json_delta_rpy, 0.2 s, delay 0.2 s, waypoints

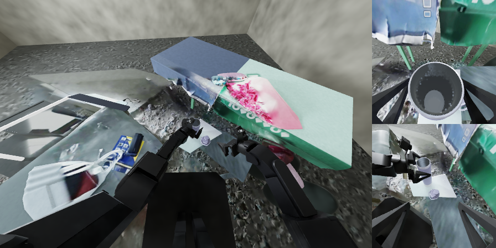R 422 -194 274, 65 41 -64, 53 -85 0, 99. L 570 -54 171, 70 -62 -34, -66 -75 0, 99. Base. Camera 218 26 790, 50 -2 -87, -1 -100 1

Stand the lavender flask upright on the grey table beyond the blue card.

{"right": {"position": {"x": 0.1, "y": -0.2, "z": -0.1}, "rotation": {"roll": 0.0, "pitch": 0.0, "yaw": -0.1}}, "left": {"rotation": {"roll": 0.5, "pitch": -0.7, "yaw": -0.1}, "grip": 0.84}}
